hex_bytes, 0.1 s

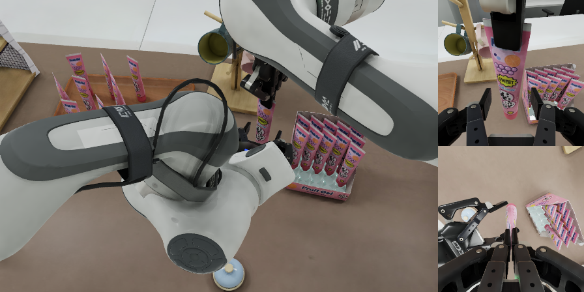R 80 513 456, 0 100 -2, 68 1 74, 5. L 79 598 448, 32 44 84, 93 1 -36, 57. Camera 851, -1 82 57, 100 1 0

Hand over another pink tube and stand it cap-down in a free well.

80E822802800800800FFF7F57FC7AD800800800565
